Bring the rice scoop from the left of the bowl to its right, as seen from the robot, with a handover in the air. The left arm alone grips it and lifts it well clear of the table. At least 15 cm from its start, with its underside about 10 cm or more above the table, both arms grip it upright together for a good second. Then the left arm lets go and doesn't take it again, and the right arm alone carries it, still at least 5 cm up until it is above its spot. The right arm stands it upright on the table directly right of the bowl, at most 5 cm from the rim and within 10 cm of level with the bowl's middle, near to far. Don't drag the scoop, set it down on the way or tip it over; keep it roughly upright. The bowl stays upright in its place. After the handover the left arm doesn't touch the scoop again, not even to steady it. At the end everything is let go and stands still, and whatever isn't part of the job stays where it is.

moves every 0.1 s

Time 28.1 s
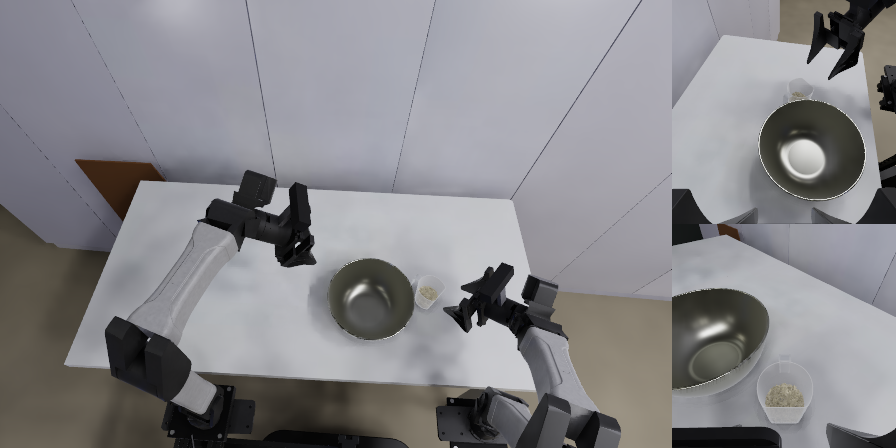C557 R575721344434544561568501573074 L491690356580559510514498401046

hold
hold
hold
hold
hold
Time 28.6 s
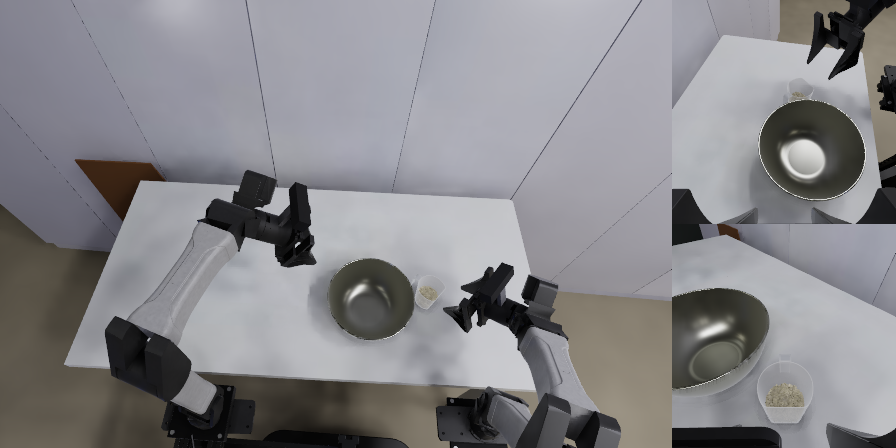C557 R575721344434544561568501573074 L491690356580559510514498401046

hold
hold
hold
hold
hold
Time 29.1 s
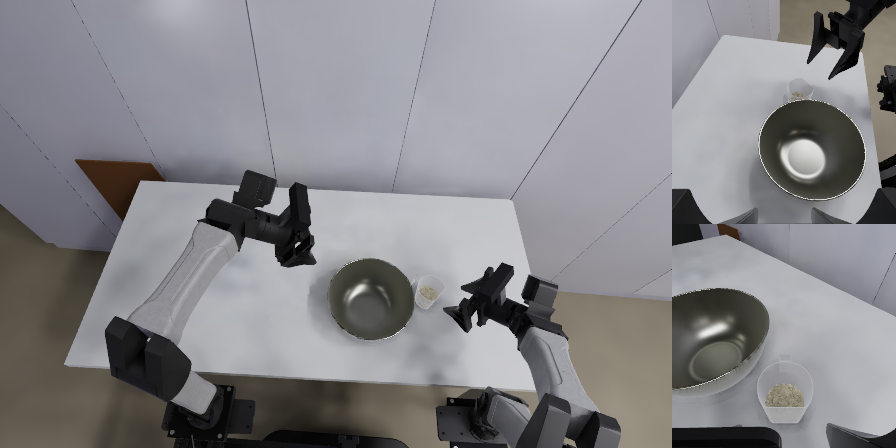C557 R575721344434544561568501573074 L491690356580559510514498401046

done
